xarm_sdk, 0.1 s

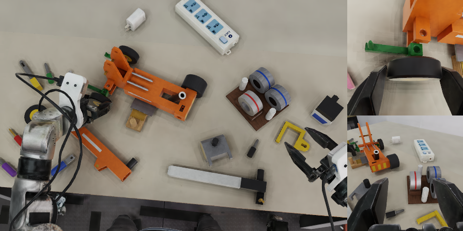R 305 -215 160, 68 71 -20, 72 -69 0, 48. L 369 216 33, 62 -35 -70, -26 -94 24, 56. Camera 60 -6 935, 32 5 -95, 15 -99 0
right.set_servo_cartesian([304.6, -215.4, 159.7, 180.0, -78.5, 46.1])
right.set_gripper_position(502)
left.set_servo_cartesian([368.8, 215.6, 32.7, 160.8, -42.3, -2.1])
left.set_gripper_position(578)

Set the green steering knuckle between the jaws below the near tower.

right.set_servo_cartesian([304.6, -215.4, 159.5, 179.8, -78.5, 46.3])
right.set_gripper_position(500)
left.set_servo_cartesian([370.0, 212.0, 34.6, 159.6, -43.3, -1.3])
left.set_gripper_position(423)
